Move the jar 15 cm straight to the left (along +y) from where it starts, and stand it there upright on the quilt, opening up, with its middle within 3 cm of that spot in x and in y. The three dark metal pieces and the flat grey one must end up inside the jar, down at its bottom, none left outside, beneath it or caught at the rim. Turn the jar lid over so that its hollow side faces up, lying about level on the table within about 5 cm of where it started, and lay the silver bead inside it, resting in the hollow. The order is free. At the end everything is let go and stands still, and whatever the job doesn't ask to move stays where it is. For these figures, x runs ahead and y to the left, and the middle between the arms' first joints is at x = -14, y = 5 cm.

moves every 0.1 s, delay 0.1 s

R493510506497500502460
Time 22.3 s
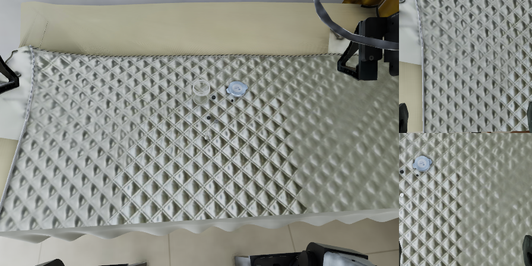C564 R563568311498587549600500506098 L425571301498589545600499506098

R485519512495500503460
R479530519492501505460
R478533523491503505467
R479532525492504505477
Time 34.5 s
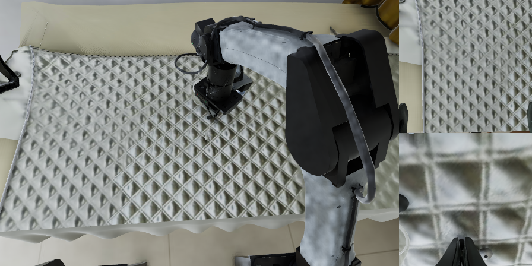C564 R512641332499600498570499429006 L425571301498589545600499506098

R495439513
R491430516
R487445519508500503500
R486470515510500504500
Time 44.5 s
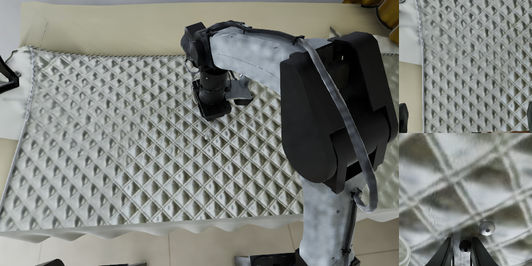C564 R508641331501600500531500405012 L425571301498589545600499506098

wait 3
R499494500
R499490500
R500475501
R500461502
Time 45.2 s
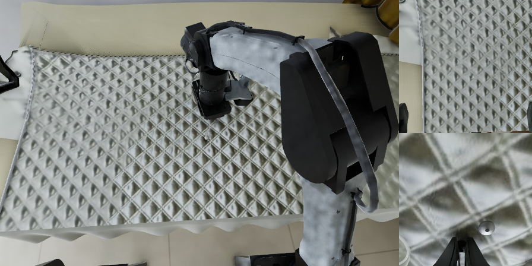C564 R508641330500600499531499405008 L425571301498589545600499506098

R499443509
R499432515
R499442521503500495500
R500463520501500490500
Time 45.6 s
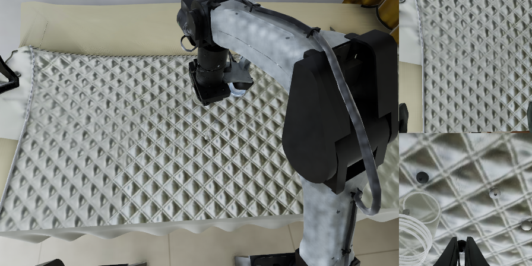C564 R504622337496600506531507405008 L425571301498589545600499506098

R504489515498501486500
R507506510497501484500
R508507508498501485500
R508501510501501487500
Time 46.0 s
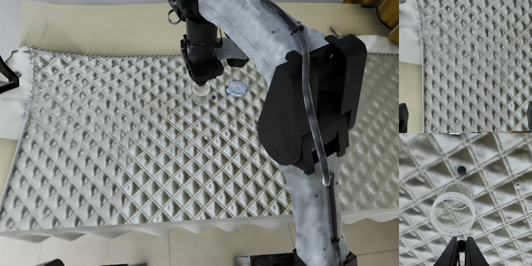C564 R502621342504600506532504405008 L425571301498589545600499506098

R507498512503501489500
R508498508502501490500
R509502504501501492500
R509505501500501494500
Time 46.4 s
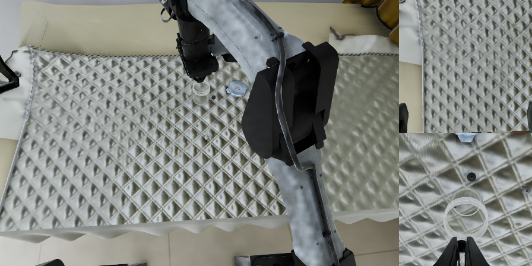C564 R501621346510599508532504405008 L425571301498589545600499506098

R509507500500501495500
R508509501501501495500
R506505504502501496500
R505499506504500497500
